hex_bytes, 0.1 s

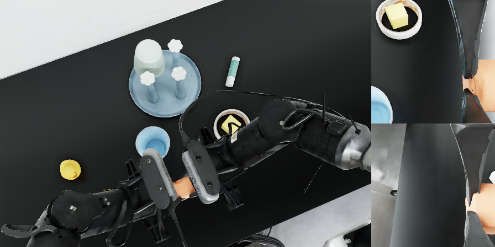R 11 583 40, -57 75 -33, -40 9 91, 30. L -20 595 25, 64 74 20, 39 -10 -91, 25. Camera 765, 0 97 25, 100 0 0

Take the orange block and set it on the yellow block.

800800800800800800C98800800800800800800C9B
